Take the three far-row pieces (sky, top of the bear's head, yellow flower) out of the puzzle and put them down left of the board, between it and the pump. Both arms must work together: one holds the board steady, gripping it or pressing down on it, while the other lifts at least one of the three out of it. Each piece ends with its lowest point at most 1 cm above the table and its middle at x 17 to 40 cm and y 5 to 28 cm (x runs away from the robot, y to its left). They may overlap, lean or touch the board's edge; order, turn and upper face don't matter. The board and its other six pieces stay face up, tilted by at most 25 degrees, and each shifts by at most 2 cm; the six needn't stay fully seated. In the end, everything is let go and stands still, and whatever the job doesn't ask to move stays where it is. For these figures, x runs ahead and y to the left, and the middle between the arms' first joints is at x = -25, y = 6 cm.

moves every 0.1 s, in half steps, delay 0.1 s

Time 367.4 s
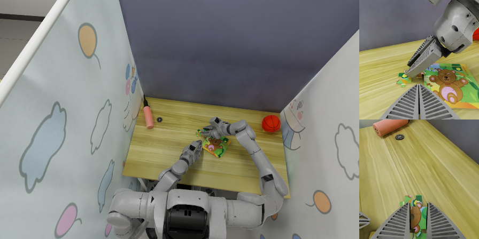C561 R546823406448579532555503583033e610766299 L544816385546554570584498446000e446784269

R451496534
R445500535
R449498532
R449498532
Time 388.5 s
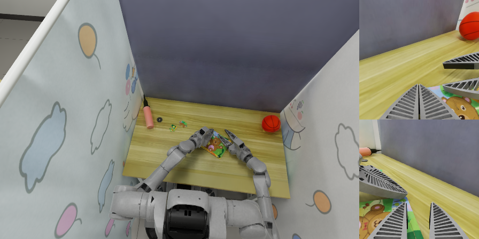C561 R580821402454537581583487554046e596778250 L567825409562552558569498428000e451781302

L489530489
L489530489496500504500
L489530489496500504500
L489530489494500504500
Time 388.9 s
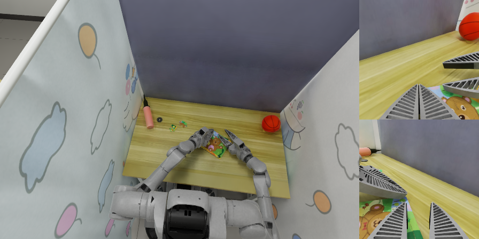C561 R580821402454537581583487554046e596778250 L567825408563551559569498428000e450781301

L489530489494500504500
L489530489494500504500
L489530489494500504500
L489530489494500504500
R498506498 L489530489494500504500
R498512496 L489530489494500504500
R496512496 L489530489494500504500
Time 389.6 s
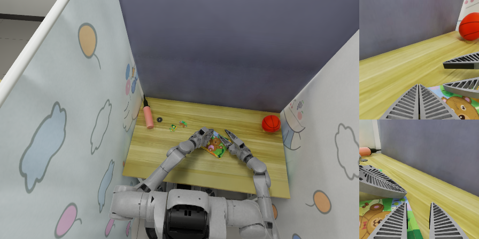C561 R581821402454537581583487554046e596778250 L567825408563551559569498428000e450781301

R494512499 L489530489494500504500
R492510501 L489530489494500504500
R488506503 L489530489494500504500
R487502507 L489530489494500504500
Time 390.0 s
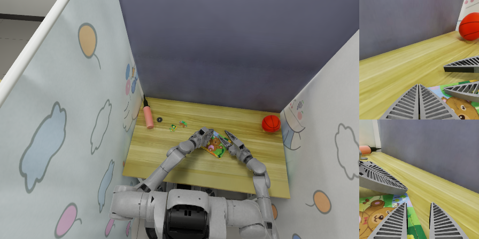C561 R580823402454537581583487554046e596778250 L567825408563551559569498428000e450781301

R485502509 L489530489494500504500
R489502507 L489530489494500504500
R492502505 L489530489494500504500
R494502503 L489530489494500504500
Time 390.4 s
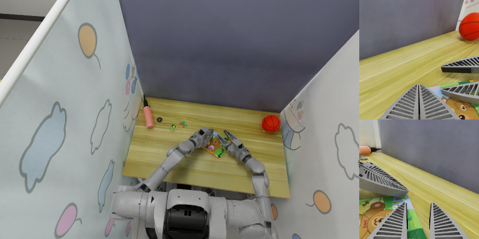C561 R579823403454537581583487554046e596778250 L567825408563551559569498428000e450781301

R494502503 L489530489494500504500
R496502500 L491530487494500504500
R496500500 L491530487494500504500
R496500500 L491530489494500504500
R496502500 L491530489494500504500
R496500500 L491530489494500504500
R496498500 L491528489494500504500
R496496500 L491528489494500504500
R496492500 L491530487494500504500
R496486502 L491530487494500504500
R496482502 L491528487494500504500
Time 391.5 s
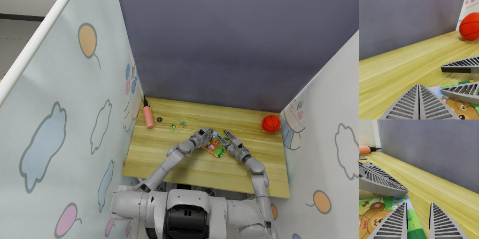C561 R579823403454538580583487553046e596778250 L567825409563551559569498428000e450781301

R498484504 L491528487494500504500
R499488508 L491530487494502504500
R501492510 L491530487494502504500
R503492512 L491528487494500504500
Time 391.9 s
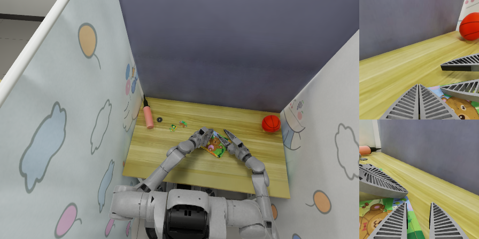C561 R579822403454538580583487554047e596778251 L566825409563551559569498428000e450781301

R501496510 L491530487494500504500
R496504504 L491530487494500504500
R500502500 L499512494494500504500
R504498496 L506496501494500504500
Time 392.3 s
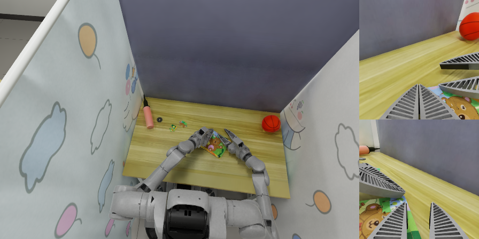C561 R580823405454538581583487553047e596778252 L566825409562552558569498428000e450781302

R504488496 L506484501
R506480496 L504472500
R494486497492490497500 L484474481500494500500
R482496496481480490500 L465486463500488500500
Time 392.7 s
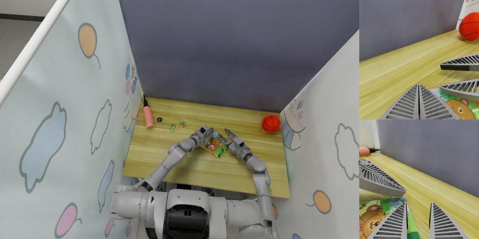C561 R580822404453539579582487555047e598778252 L567822408561554558570498428000e452781302

R478492502481476486500 L451498446500488500500
R474490502481476488500 L445502442498488500500
R482490506489486491500 L459506461498490502500
R483488508491486491500 L460504459498490502500
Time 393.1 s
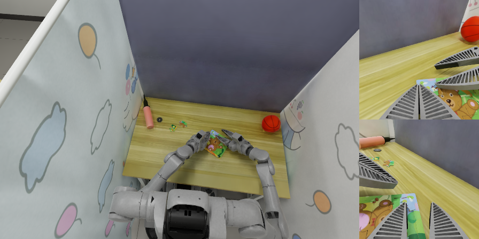C561 R576822403446553566573489568047e607774260 L558819400557554563575498434000e449783290

R474496500485482491500 L454498452500490502500
R484492505487486491500 L458502453498492500500
R487492507489486489500 L458504453498492500500
R480494504487484489500 L456502458500490502500
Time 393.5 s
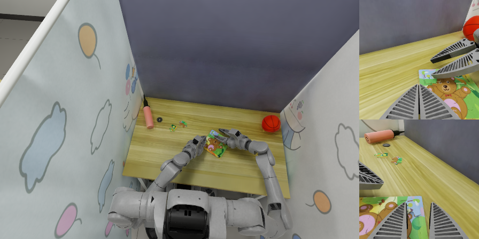C561 R571823402443562554564492576047e612772269 L551818392553554566579498439000e446784280

R487490507489486491500 L461502461500490502500
R491490509491488491500 L471500466500492500500
R491494507491488491500 L476498472500494500500
R495492508491490493500 L480500476500494500500
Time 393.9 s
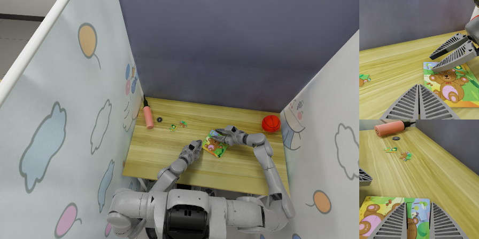C561 R567823401442570542556496583047e615768279 L544818385548554569583498444000e444783270

R497490508494492495500 L484500481
R499492508496494496500 L489500485500496500500
R499494506498496496500 L487498489
R496496504496494494500 L493498493
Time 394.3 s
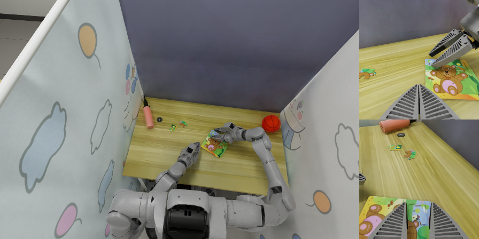C561 R566823402443574536551498586047e616766286 L541818382546554570584498446000e442783265

R492496501492490495500e515474537
R493492507492490495500e518470543
R499486510493490493500
R497486508496492494500
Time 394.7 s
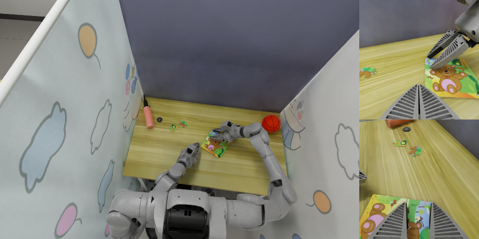C561 R563824400444578527545502589047e618762292 L540818381546554570584498446000e442782264

R501490510
R501494506e507490507
Re506492503
R500496504
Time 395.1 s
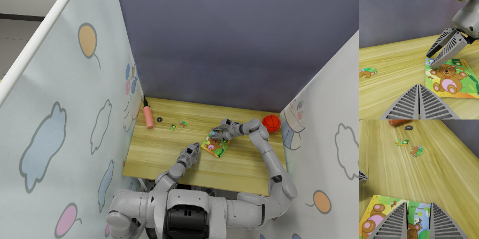C561 R563823401445580524543502590047e618760295 L540818381546554571585498447000e442782264

R498496502
hold
hold
hold
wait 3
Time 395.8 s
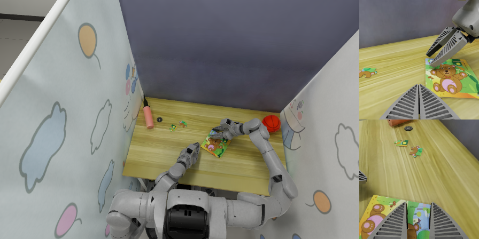C561 R563822402445580524543502590047e619760296 L540818381546554571585498447000e442782264

hold
R496504498500502500500
R496508496
R495512492
R498512496
R498508498e510490497
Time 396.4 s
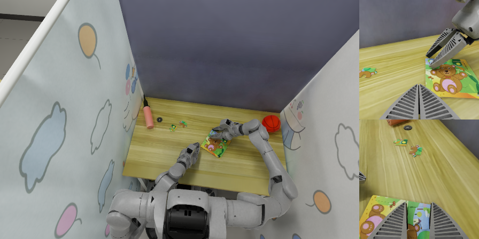C561 R563823402445580525543502590047e619760295 L540818381546554571585498447000e442782264

R500510496e514488497
R506504503
R502502502
hold
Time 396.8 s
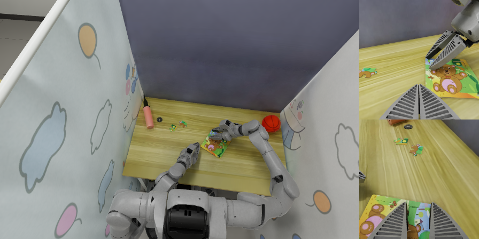C561 R562825401445579525543502590047e620759295 L540818381546554571585498447000e442782264

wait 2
R502502500498502500495
R502502500498502500495
R500502500500502500495
R500502500500500500495
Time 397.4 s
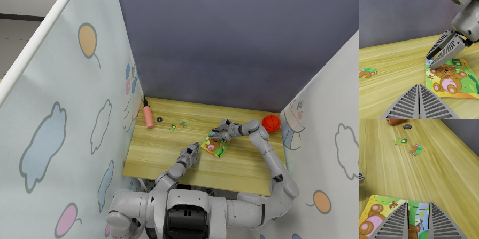C561 R563825402445579525544502590041e620759295 L540818381546554571585498447000e442782264

R500502498498500500495
R500502498498500500495
R500502498500500500495
R502502498500500500495e506494499
